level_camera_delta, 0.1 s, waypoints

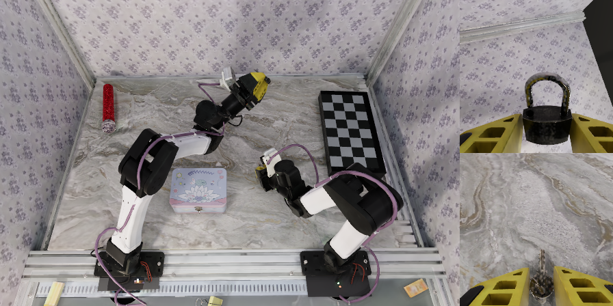R 105 924 484, -42 52 75, 87 -1 49, 16. L 88 638 616, 77 -46 45, -35 -88 -31, 31. Camera 952, -1 86 51, 100 1 0

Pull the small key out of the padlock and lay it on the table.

R502504497499500498494 L500488493507500495469
